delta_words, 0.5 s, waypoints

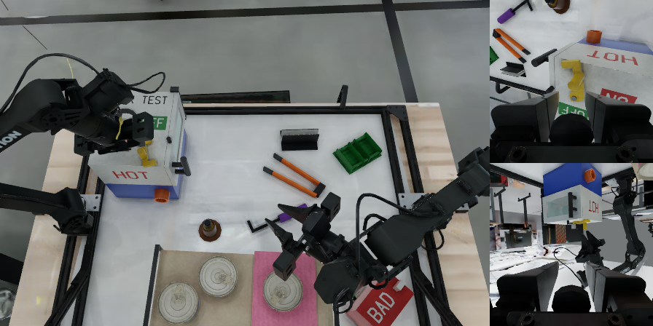R 58 712 229, -75 24 61, -64 -4 -77, 33. L -250 749 403, 34 92 17, -94 35 -3, 29. Camera 1034, -1 90 43, 100 1 0

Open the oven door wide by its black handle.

R left 155 down 77 away 97 cw 6 tipright 2 close 1 L close 1
